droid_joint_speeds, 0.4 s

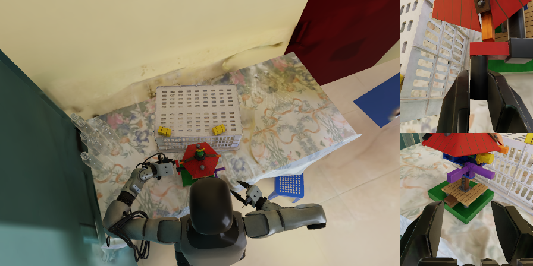R joints -23 -91 88 -22 32 -56 -16, 164 -122 178, 65 72 -25, 74 -67 -3, 43. L joints -25 86 -27 -13 -27 -5 -35, 287 149 178, 46 -64 -62, -86 -13 -50, 15. Camera -43 47 1163, 43 -3 -90, -6 -100 0

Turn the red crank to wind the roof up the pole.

[0.00, 0.00, 0.00, 0.00, 0.00, 0.00, 0.00, 0.47, -0.03, -0.09, -0.04, 0.11, 0.08, -0.08, -0.04, 1.00]
